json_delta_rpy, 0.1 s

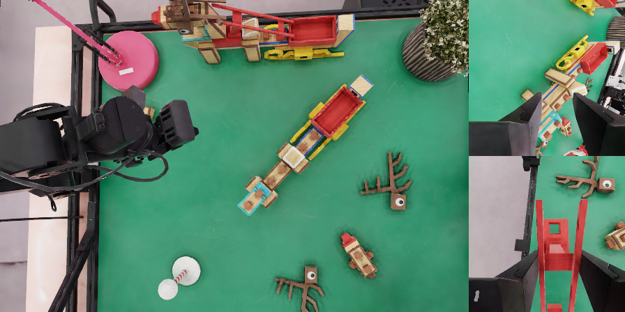R -311 -242 143, -5 50 -87, 100 8 -1, 34. L 79 143 222, 15 -58 -80, 22 -77 60, 28. Camera 13 -20 822, 5 13 -99, 0 -99 -13

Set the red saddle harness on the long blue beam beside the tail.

{"right": {"position": {"x": 0.3, "y": 4.0, "z": 25.0}, "rotation": {"roll": -0.5, "pitch": 0.5, "yaw": 1.3}, "grip": 0.25}, "left": {"position": {"x": -14.9, "y": -5.7, "z": 6.3}, "rotation": {"roll": -0.8, "pitch": -0.3, "yaw": -2.9}, "grip": 0.36}}
